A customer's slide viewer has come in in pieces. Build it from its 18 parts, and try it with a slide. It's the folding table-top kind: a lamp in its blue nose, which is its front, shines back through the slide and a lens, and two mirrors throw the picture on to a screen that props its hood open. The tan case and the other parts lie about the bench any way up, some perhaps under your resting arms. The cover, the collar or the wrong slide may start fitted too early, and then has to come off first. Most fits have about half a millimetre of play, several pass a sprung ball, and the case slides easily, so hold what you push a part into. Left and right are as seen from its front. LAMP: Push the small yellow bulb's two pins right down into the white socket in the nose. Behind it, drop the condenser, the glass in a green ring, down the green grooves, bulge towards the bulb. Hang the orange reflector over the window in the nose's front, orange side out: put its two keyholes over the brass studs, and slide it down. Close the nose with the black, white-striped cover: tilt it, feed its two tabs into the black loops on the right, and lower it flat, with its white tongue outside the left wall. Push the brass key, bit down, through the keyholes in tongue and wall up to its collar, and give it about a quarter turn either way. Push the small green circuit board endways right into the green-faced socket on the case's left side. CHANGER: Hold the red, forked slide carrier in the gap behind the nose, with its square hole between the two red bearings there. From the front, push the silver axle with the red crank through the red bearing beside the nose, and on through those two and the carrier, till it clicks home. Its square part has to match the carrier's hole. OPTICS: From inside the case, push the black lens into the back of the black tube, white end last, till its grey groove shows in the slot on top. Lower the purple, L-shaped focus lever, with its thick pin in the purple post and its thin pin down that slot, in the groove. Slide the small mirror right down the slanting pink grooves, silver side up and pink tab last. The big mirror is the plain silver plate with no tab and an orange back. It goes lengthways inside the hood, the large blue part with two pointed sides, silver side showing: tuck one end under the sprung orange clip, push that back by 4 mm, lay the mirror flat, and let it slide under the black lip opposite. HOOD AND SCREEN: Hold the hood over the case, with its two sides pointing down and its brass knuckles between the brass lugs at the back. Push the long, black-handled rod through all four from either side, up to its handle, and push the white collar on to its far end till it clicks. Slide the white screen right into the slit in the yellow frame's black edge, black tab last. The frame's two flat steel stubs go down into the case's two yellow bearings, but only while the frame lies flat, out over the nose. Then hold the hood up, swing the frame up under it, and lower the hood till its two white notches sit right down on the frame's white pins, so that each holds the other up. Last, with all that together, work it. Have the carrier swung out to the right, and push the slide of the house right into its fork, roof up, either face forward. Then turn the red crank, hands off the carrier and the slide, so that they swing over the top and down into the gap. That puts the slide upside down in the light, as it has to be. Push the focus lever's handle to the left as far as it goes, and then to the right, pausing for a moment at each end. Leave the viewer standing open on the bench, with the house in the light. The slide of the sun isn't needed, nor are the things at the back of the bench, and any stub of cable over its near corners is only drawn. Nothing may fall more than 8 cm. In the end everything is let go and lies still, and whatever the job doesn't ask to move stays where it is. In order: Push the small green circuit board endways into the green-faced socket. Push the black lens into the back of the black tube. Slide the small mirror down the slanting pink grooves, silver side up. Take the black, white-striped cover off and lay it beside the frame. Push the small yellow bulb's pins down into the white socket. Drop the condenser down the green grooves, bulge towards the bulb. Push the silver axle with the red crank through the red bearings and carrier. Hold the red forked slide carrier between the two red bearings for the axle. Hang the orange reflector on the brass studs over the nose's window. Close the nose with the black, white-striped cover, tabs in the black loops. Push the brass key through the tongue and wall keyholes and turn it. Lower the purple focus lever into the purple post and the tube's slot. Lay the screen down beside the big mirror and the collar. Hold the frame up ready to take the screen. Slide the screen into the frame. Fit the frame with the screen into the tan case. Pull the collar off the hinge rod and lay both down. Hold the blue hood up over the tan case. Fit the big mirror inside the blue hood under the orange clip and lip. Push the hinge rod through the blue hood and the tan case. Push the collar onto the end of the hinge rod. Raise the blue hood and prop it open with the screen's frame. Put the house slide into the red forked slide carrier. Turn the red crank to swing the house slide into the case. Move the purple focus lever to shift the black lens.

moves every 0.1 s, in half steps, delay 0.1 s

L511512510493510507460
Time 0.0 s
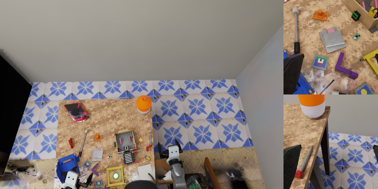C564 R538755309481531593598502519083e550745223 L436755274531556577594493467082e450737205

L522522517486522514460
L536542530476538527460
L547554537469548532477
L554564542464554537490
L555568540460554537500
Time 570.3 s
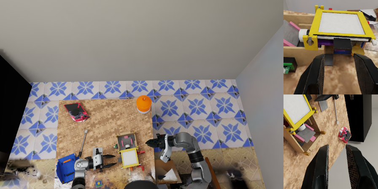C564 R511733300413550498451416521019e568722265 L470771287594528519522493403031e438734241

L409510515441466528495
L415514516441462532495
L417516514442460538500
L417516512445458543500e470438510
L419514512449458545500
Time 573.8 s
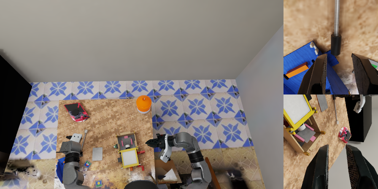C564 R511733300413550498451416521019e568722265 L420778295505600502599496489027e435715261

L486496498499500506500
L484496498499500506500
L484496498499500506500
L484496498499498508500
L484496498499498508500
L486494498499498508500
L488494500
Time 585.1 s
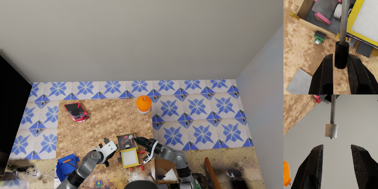C564 R498739309414525545458415467031e557740252 L469761295542585530560499420013e428716245

R493502493 L501494504
R493502493 L503494505
R493502493 L503494505
R493502493 L503494505
R493502493 L503494505
R495502493 L501494504
R495502495 L501494504
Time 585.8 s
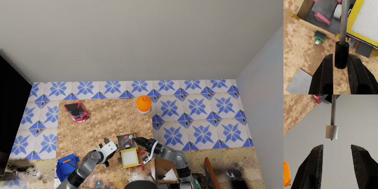C564 R497739309414525545458415467031e557740252 L469761295543585530560499420013e428716245

R495502495 L501496504
R495502495 L501496504
R495500495 L502496502
R495500495 L500496502
R497500495 L502496502
R497500495 L502498502
R497500495
R497500495
R499502496
R498500498
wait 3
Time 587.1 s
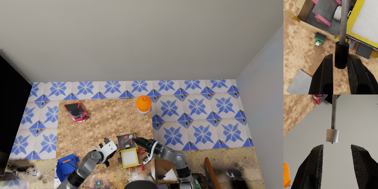C564 R497739308414525544458416466031e557740252 L469761295543585531560499420013e428717245

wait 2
R500504500507492509500
R501508504514486516500
R505514507511490510500
R505516505509492507500
R503508505510490512500
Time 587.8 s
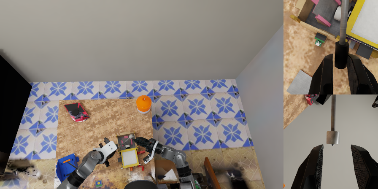C564 R497740308410516540467415459031e557740252 L469761295543585531560499420013e428717245

R505510505507492507500
R505508505
R504502503
R502502502
R502502502
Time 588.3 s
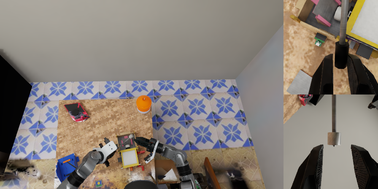C564 R497741308407510536473415455031e558739253 L469761295543585531560499420013e428717245

R502502502
hold
R503500505
R497502506504498503500
R493502509505496505500
R491506509507496505500
R487504508505496505500
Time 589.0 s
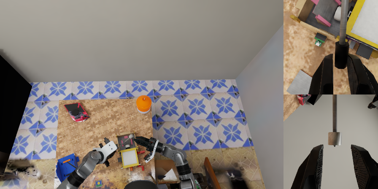C564 R496741309407508535475416452031e558739254 L469761295543585531560499420013e428717245

R487504508e510488516
R487502508504498503500e512484518
R485500506
R481498505
R485498508
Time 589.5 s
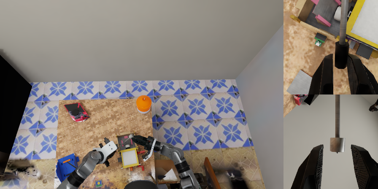C564 R493742311406506533477417450031e558737257 L469761295543585531560499420013e428717245

R487498508
R486500510e502490514
R486500510e506488515
R491500507
R495500503
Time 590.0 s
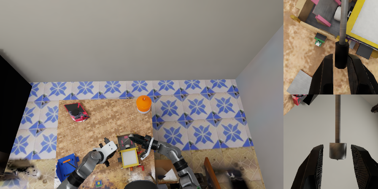C564 R490742312406505533478417449031e558736259 L469761295543585531560499420013e428717245

R501498504500502500469
R503496505500502500469
R503498505500502500482
R503498505500502500482
R503498505500502500482
